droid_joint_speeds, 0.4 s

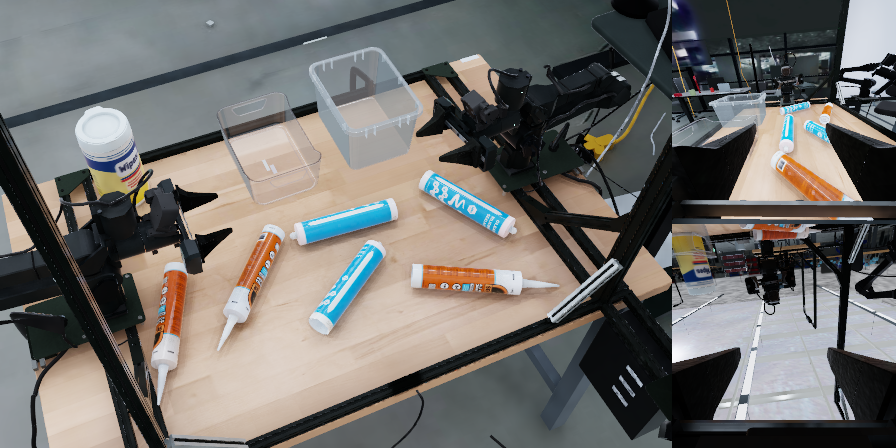R joints 6 1 1 2 2 5, -17 -220 200, -7 100 2, -99 -7 10, 80. L joints -2 2 0 0 -3 4, -2 217 186, 0 -100 -4, -100 0 -6, 80. Camera -843 352 1225, 56 -25 -79, -40 -91 0

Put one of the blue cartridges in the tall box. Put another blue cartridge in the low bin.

[1.25, 0.32, 0.18, -0.30, 1.56, 0.43, 0.00, 0.08, 1.35, 0.32, 0.57, 0.08, 0.00, 0.00]
